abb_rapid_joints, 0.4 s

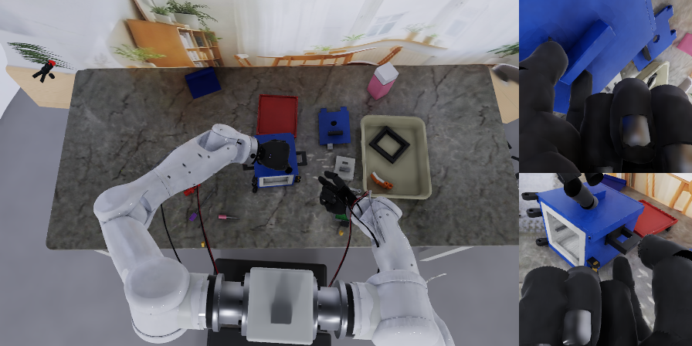R joints -109 -61 84 -120 109 31 -52, 391 -144 147, 93 37 -1, 17 -41 89, 18, tips -7 -130 209, 0 -149 196, -25 -123 111, 3 -113 108, 6 -116 93. L joints 37 -54 -16 -85 95 -38 21, 443 5 125, 1 -1 -100, 9 -100 1, 17, tips 20 141 194, 29 163 184, -4 137 98, 19 125 96, 23 129 78. Camera -14 32 1277, 34 2 -94, 4 -100 0
T_ROB_R: MoveAbsJ [-109.3,-60.7,84.2,-120.2,109.5,31.3,-52.4], vmax, fine, tool0;
T_ROB_R: g_MoveTo 18.2;
T_ROB_R: Set_thumb [-6.5,-130.2,209.0];
T_ROB_R: Set_index [0.4,-149.1,196.4];
T_ROB_R: Set_middle [-24.9,-123.0,111.4];
T_ROB_R: Set_ring [3.1,-113.3,107.6];
T_ROB_R: Set_little [5.7,-116.5,93.0];
T_ROB_L: MoveAbsJ [36.9,-54.2,-16.1,-84.8,95.3,-37.9,21.3], vmax, fine, tool0;
T_ROB_L: g_MoveTo 17.3;
T_ROB_L: Set_thumb [20.4,141.2,194.3];
T_ROB_L: Set_index [29.1,162.8,184.3];
T_ROB_L: Set_middle [-4.1,136.9,98.0];
T_ROB_L: Set_ring [19.2,125.1,96.3];
T_ROB_L: Set_little [22.8,128.9,78.3];

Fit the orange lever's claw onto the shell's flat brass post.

T_ROB_R: MoveAbsJ [-109.3,-55.0,82.2,-119.1,95.2,34.7,-42.1], vmax, fine, tool0;
T_ROB_R: g_MoveTo 20.9;
T_ROB_R: Set_thumb [-6.3,-130.3,208.9];
T_ROB_R: Set_index [0.4,-149.0,196.3];
T_ROB_L: MoveAbsJ [34.5,-52.1,-19.1,-90.0,89.9,-42.6,16.6], vmax, fine, tool0;
T_ROB_L: g_MoveTo 21.0;
T_ROB_L: Set_thumb [20.9,141.6,194.1];
T_ROB_L: Set_index [29.3,162.2,183.9];
T_ROB_L: Set_middle [-4.2,137.0,97.9];
